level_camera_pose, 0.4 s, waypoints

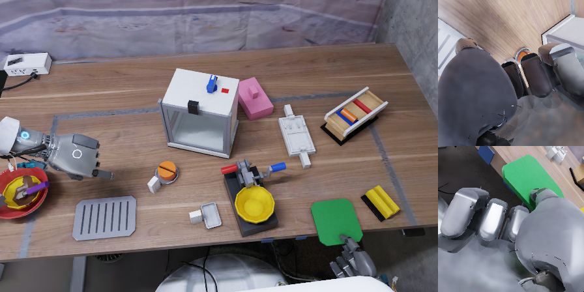R 331 882 273, -38 0 92, 0 -100 0, 4, tips -27 -150 243, -26 -162 244, -8 -135 152, 11 -139 143, 32 -146 135. L -322 759 395, -5 97 25, 99 3 11, 57, tips -26 134 243, -25 201 243, 0 141 147, 18 145 139, 35 150 128. Camera 885, 0 84 54, 100 0 0
R583720318462500592500400500004t500500500i500500500m500500500r500500500l500500500 L420690349495597525599503511057t500500500i500500500m500500500r500500500l500500500

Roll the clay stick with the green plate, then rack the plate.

R584706322458500591499400500000 L420690349495597525599503511060i500499500
